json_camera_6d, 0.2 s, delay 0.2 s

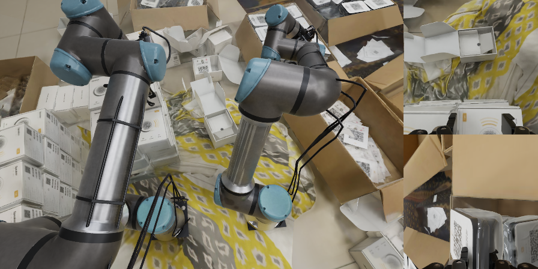R 491 -417 1009, 71 8 70, -63 50 59, 26. L -170 -153 719, 27 39 88, 24 86 -46, 56. Camera 973, -2 -46 -89
{"right": {"position": [0.491, -0.417, 1.009], "rotation": [0.301, 0.862, -0.407, -0.632, 0.500, 0.592], "gripper": 0.026}, "left": {"position": [-0.170, -0.153, 0.719], "rotation": [0.931, -0.337, -0.138, 0.242, 0.856, -0.457], "gripper": 0.056}}

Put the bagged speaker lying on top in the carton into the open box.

{"right": {"position": [0.415, -0.406, 0.935], "rotation": [0.069, 0.878, -0.473, -0.741, 0.363, 0.565], "gripper": 0.000}, "left": {"position": [-0.170, -0.153, 0.719], "rotation": [0.930, -0.339, -0.139, 0.243, 0.855, -0.458], "gripper": 0.056}}
